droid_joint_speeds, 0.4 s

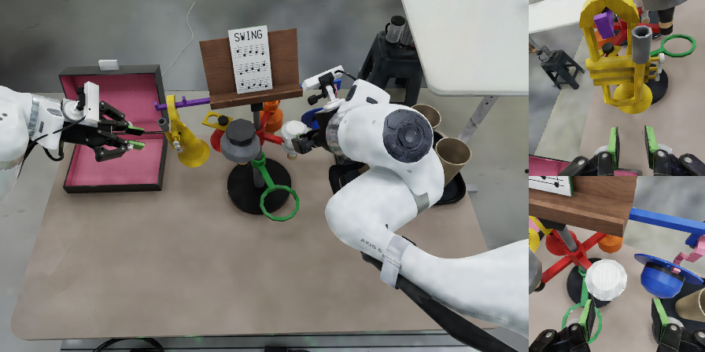R joints 13 -20 16 -132 -5 154 10, 524 -116 326, 63 23 -75, 41 -91 7, 68. L joints -53 -16 52 -125 -46 123 112, 554 275 281, 22 -76 -61, -97 -13 -19, 32. Camera -1 -8 982, 54 0 -84, -2 -100 -1

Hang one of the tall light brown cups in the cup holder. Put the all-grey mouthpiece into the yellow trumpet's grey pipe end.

[0.22, -0.01, -0.43, 0.09, 0.23, -0.45, -1.05, 0.71, 0.07, 0.37, 0.12, 0.32, 0.23, -0.21, -0.03, 0.58]
